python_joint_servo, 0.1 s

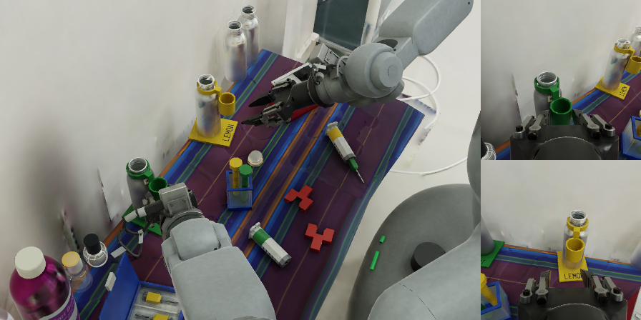R joints 1 40 -63 116 94 -7 60, 529 -118 117, 76 11 -64, 16 -99 2, 48. L joints -20 -33 86 -95 -82 1 -2, 591 134 117, 63 -54 -56, -64 -77 2, 34. Camera 141 676 1068, 29 -55 -78, -89 -46 0
right.servo_j([0.013, 0.701, -1.104, 2.026, 1.648, -0.129, 1.043])
right.gripper.move(0.048)
left.servo_j([-0.354, -0.574, 1.500, -1.663, -1.434, 0.009, -0.038])
left.gripper.move(0.034)

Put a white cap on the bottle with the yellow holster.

right.servo_j([0.023, 0.648, -1.148, 2.016, 1.621, -0.220, 0.887])
right.gripper.move(0.049)
left.servo_j([-0.358, -0.566, 1.501, -1.669, -1.434, 0.012, -0.034])
left.gripper.move(0.050)
